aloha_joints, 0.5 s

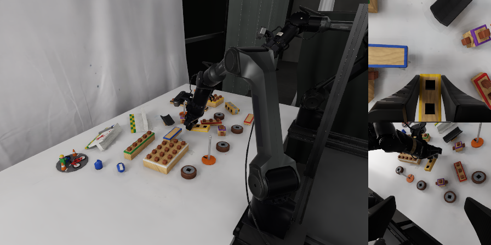R joints 8 57 -52 37 63 -20, 209 -155 279, 41 58 -70, 42 -80 -42, 100. L joints -37 120 -82 10 38 -54, 388 28 56, 35 -10 -93, 13 -98 16, 30. Camera -47 715 497, 50 -73 -47, -83 -56 0
[-0.639, 2.092, -1.428, 0.167, 0.657, -0.938, 0.31, 0.131, 0.991, -0.905, 0.639, 1.107, -0.354, 1.00]

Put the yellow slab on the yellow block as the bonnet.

[-0.556, 1.989, -1.336, -0.220, 0.765, -0.913, 0.00, 0.101, 1.195, -0.914, 1.065, 1.136, -0.446, 1.00]
